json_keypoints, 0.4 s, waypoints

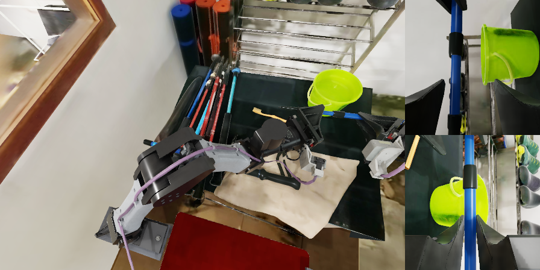R 431 -261 153, 53 81 -24, 42 -1 91, 14. L 433 -159 137, 55 -84 -2, 1 2 -100, 61. Camera 84 22 644, 39 22 -89, 26 -96 -13
{"right": {"points": [366.9, -358.7, 182.1, 423.6, -261.2, 137.8, 438.1, -261.5, 168.7]}, "left": {"points": [367.5, -58.3, 138.4, 433.2, -157.9, 95.9, 432.5, -159.9, 177.1]}}

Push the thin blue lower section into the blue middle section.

{"right": {"points": [367.0, -358.8, 182.3, 426.9, -261.5, 144.3, 435.4, -261.6, 162.4]}, "left": {"points": [373.7, 13.7, 144.9, 439.2, -86.6, 104.2, 438.0, -87.8, 184.5]}}
